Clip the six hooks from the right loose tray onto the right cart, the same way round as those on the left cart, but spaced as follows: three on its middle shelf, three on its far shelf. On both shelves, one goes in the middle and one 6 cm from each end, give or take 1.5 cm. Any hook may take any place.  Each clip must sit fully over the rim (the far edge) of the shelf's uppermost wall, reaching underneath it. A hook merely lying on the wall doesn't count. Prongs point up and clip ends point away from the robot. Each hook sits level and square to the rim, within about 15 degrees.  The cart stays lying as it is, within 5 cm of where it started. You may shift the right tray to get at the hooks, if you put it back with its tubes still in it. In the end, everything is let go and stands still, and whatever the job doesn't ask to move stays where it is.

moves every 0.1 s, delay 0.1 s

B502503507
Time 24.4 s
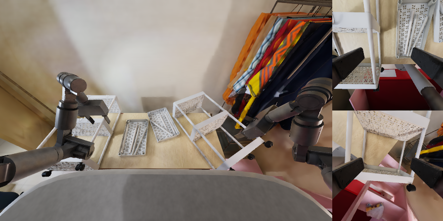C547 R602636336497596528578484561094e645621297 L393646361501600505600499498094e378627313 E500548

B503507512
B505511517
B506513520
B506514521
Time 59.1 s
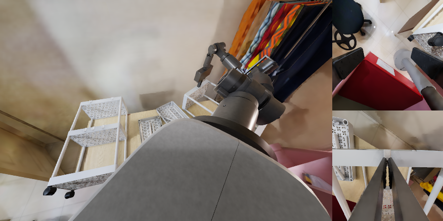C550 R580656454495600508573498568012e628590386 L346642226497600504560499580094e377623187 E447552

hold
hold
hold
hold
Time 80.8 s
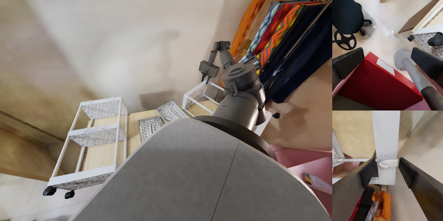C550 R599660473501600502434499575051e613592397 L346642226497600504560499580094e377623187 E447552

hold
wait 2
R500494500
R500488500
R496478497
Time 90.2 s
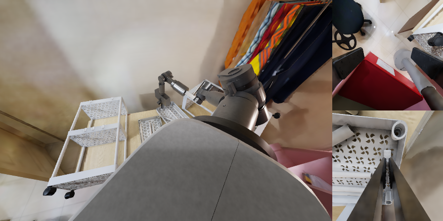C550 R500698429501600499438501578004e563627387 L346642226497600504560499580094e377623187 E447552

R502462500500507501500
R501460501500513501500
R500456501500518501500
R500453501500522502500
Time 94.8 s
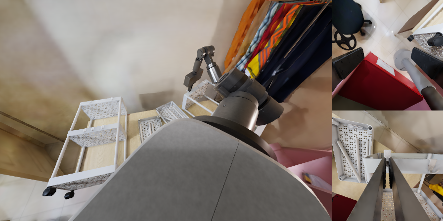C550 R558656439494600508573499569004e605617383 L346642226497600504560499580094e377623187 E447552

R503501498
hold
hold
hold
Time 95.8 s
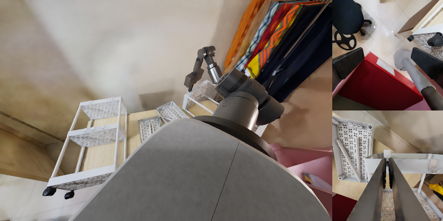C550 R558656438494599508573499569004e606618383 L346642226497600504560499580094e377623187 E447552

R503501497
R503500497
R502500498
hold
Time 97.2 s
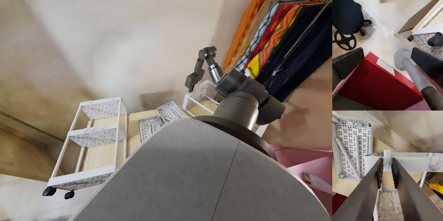C550 R560656437494600508573499569015e608617382 L346642226497600504560499580094e377623187 E447552

R500501500500464496540
R500501501500455496527
R500502501500448496506
R501501501500447495500
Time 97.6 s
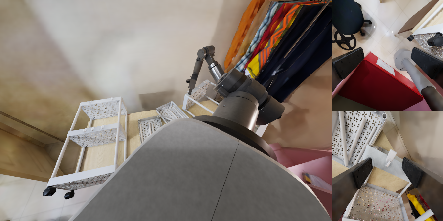C550 R559657437495600504514497599060e611611385 L346642226497600504560499580094e377623187 E447552

R501501501500447495500
R500502501500448495500
R500501501500449496500
R500506500500472498500
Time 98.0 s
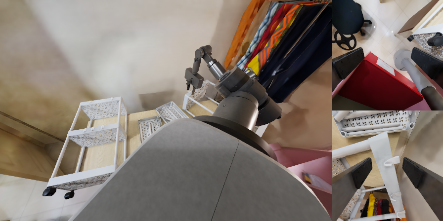C550 R559658437500600501436499577060e614606388 L346642226497600504560499580094e377623186 E447552

R500512501500496499500
R501509500500500500495
R500503500500500500495
R500501500500500500494
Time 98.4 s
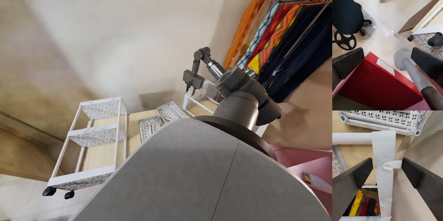C550 R560661437500600502433499574056e614606388 L346642226497600504560499580094e377623187 E447552

R499500501500500500494
R499500501500500500494
R499500501500500500494
R498500502500501500494
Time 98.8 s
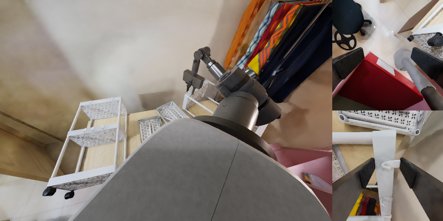C550 R559661438500600502433499574045e614606388 L346642226497600504560499580094e377623187 E447552

R498500503500501500494
R498500502500500500494
R498500501500500500494
R499500501500500500494
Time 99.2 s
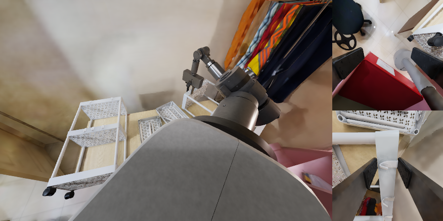C550 R559661438501600502433499575038e613606389 L346642226497600504560499580094e377623187 E447552

R500500500500500500494
R500500500500500500495
R500500500500500500507
R500500500500500500514
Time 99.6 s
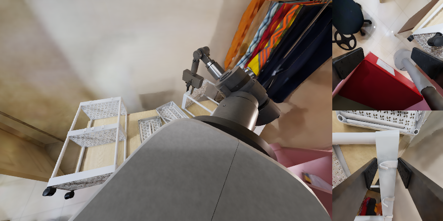C550 R559661438501600502433499575038e612606389 L346642226497600504560499580094e377623187 E447552

R500501500500500500513
hold
hold
hold
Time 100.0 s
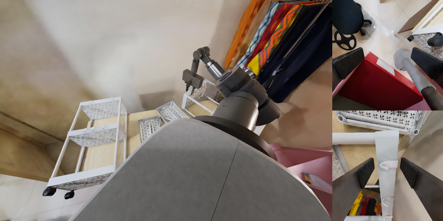C550 R559661438501600502433499575051e612606389 L346642226497600504560499580094e377623187 E447552

hold
R500494500
R500488500
R496477497
R493470494
R478479496
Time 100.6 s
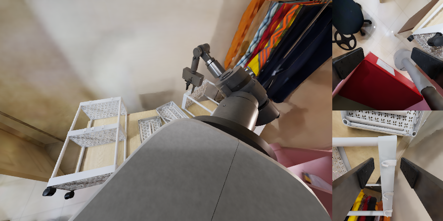C550 R557653437501600501433500575051e608606391 L346642226497600504560499580094e377623187 E447552

R464491498500501500500
R451498498500501500495
R443500498500501501495
R441508498499501501494
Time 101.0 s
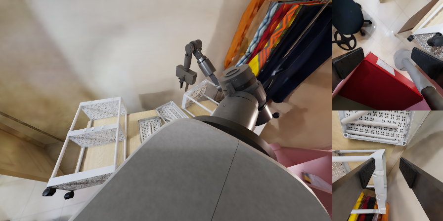C550 R538651436501600502435499576046e592610396 L346642226497600504560499580094e377623186 E447552

R443514498499501500494
R448523497500501500494
R451530497500500501494
R461540498499501500494
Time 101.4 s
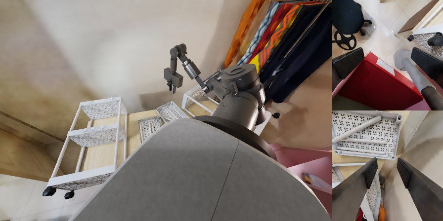C550 R516660435501600500436500577036e573615396 L346642226497600504560499580094e377623186 E447552

R467547498499501500494
R476551498500501500494
R483554498500501500494
R489547498499501500494
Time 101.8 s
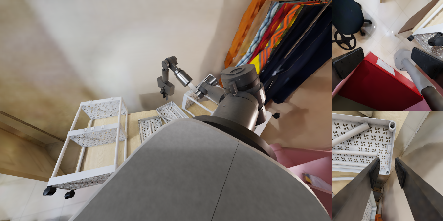C550 R505682435500600500438500578026e565621392 L346642226497600504560499580094e377623186 E447552

R493539498499500500494
R496528499500500500494
R498520499500500500494
R499514499500500500494
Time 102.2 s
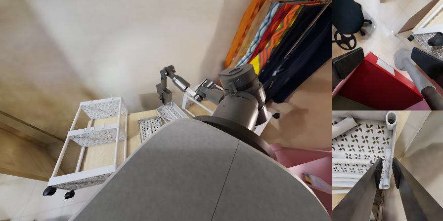C550 R503694435500600499439501579016e563625388 L346642226497600504560499580094e377623186 E447552

R499510500
R499506500
R500504500
hold
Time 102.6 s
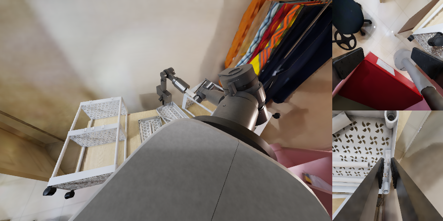C550 R503698435500600499439501579013e563626387 L346642226497600504560499580094e377623186 E447552

hold
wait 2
R495501490
R490502480
R493507485
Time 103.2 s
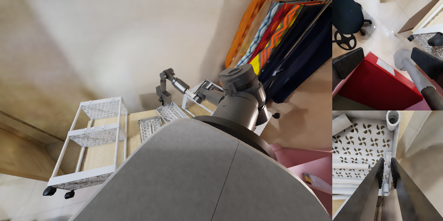C550 R500698431500600500438500579013e563627386 L346642226497600504560499580094e377623186 E447552

R497512492
R499515497
R500516499
R500511500
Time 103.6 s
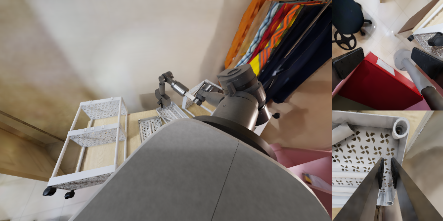C550 R500704429500600499439501579013e562629384 L346642226497600504560499580094e377623186 E447552

R500507500
R500503500
hold
hold
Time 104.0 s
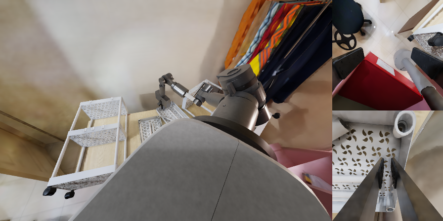C550 R500706429500600499439501579013e562630384 L346642226497600504560499580094e377623186 E447552

hold
R500501500
R499501501
R499502500
R500504499
R501502497
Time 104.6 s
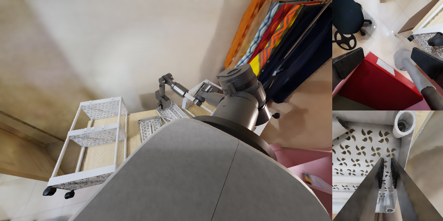C550 R500706429500600499439501579012e562630383 L346642226497600504560499580094e377623186 E447552

R502499495
R502500492
R502500492
R501500494
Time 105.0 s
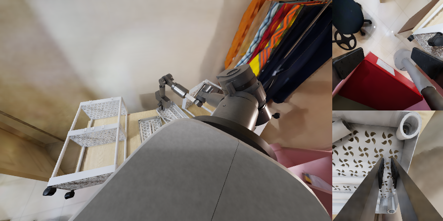C550 R500706426500600500438500579012e563631383 L346642226497600504560499580094e377623186 E447552

R501501496
R500497498
R500494500
R496495504
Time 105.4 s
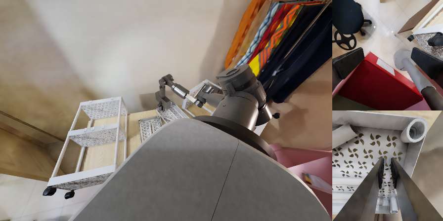C550 R500706425501600499438501578012e563631382 L346642226497600504560499580094e377623186 E447552

R492496507
R494497506
R497498505
R499499503
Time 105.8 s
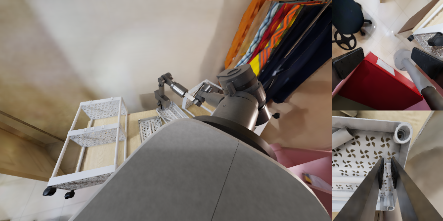C550 R499704428501600499439501579012e561630384 L346642226497600504560499580094e377623186 E447552

hold
hold
hold
R503499504
R507499509
